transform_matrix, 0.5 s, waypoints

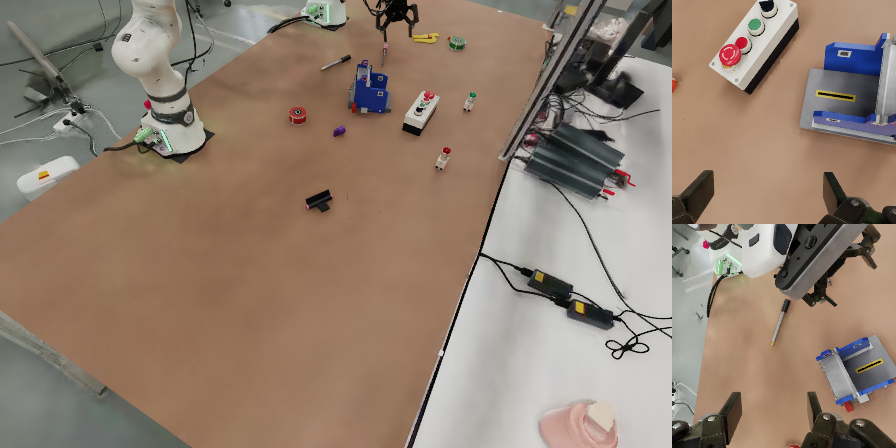R 411 -38 392, -42 38 -83, 90 4 -43, 59. L 458 162 194, 32 -17 -93, -80 -57 -18, 88. Camera 859 -1163 863, -24 55 -80, 88 47 6
right matrix: 0.127 0.900 -0.416 0.411 0.925 0.044 0.378 -0.038 0.359 -0.433 -0.827 0.392; gripper: 0.059
left matrix: 0.501 -0.803 0.323 0.458 -0.806 -0.569 -0.166 0.162 0.317 -0.178 -0.932 0.194; gripper: 0.088

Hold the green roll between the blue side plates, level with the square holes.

right matrix: 0.010 0.966 -0.259 0.359 0.864 0.122 0.488 -0.033 0.503 -0.229 -0.833 0.388
left matrix: 0.588 -0.786 0.189 0.470 -0.775 -0.615 -0.144 0.234 0.230 -0.062 -0.971 0.171; gripper: 0.087
